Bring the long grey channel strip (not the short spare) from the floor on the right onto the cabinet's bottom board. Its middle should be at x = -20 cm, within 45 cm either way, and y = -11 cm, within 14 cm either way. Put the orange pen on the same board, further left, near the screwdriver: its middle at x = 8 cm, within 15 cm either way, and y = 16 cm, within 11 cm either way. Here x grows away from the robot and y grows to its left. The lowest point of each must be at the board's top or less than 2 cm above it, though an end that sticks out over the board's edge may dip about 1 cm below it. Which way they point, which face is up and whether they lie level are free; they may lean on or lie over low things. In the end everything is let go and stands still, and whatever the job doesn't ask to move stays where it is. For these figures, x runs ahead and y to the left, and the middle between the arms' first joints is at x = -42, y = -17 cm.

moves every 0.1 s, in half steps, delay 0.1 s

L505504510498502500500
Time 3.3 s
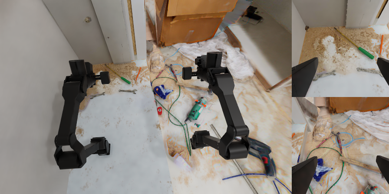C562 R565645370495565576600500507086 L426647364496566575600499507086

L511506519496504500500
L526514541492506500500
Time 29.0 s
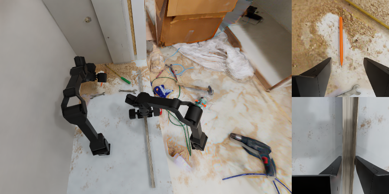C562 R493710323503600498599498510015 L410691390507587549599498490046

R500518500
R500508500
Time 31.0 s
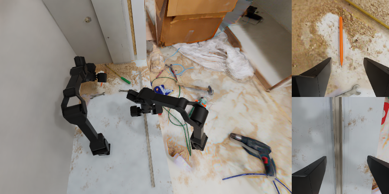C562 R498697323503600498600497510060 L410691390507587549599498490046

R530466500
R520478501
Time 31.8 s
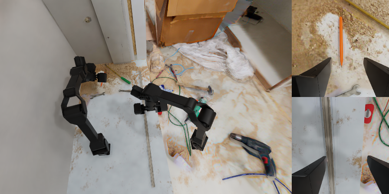C562 R503690323503600498599497510060 L410691390507587549599498490046

hold
hold
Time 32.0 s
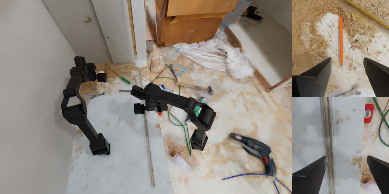C562 R503690323503600498599497510060 L410691390507587549599498490046

hold
hold
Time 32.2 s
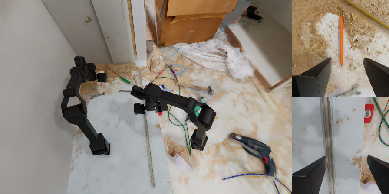C562 R503690323503600498599497510060 L410691390507587549599498490046

hold
hold
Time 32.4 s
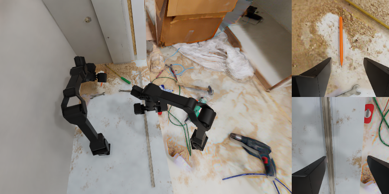C562 R503690323503600498600497510060 L410691390507587549599498490046

hold
hold
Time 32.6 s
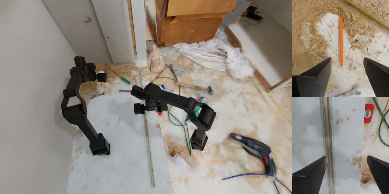C562 R503690323503600498600497510060 L410691390507587549599498490046

done
